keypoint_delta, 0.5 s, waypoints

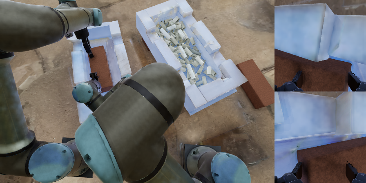R -237 839 320, -7 88 46, -14 -47 87, 80. L -300 844 525, 17 88 -44, -31 47 83, 81. Camera 925, -2 95 31, 100 2 0

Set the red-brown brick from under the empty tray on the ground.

R493498500500503497501499505 L499502503502499495498503503
